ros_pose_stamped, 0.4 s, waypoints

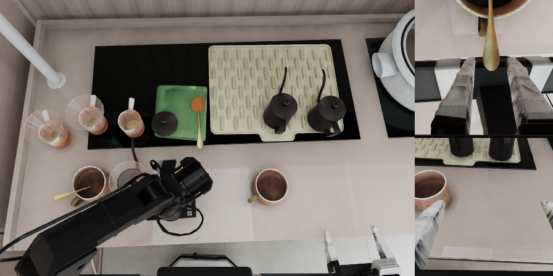R 153 -323 159, 96 6 -27, 7 -100 0, 101. L 202 60 102, -6 -10 -99, 7 -99 10, 33. Camera 154 -1 853, 30 -1 -95, 0 -100 1
right_pose: {position: {x: 0.1533, y: -0.3231, z: 0.1594}, orientation: {x: -0.798, y: -0.026, z: -0.602, w: 0.020}}
right_gripper: {position: 0.1010}
left_pose: {position: {x: 0.2021, y: 0.0596, z: 0.1021}, orientation: {x: 0.998, y: 0.032, z: -0.030, w: 0.050}}
left_gripper: {position: 0.0326}

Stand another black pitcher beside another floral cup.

right_pose: {position: {x: 0.1956, y: -0.3181, z: 0.1843}, orientation: {x: -0.831, y: -0.022, z: -0.555, w: 0.032}}
left_pose: {position: {x: 0.2087, y: 0.0832, z: 0.1457}, orientation: {x: 0.998, y: 0.025, z: 0.022, w: 0.050}}
left_gripper: {position: 0.0340}
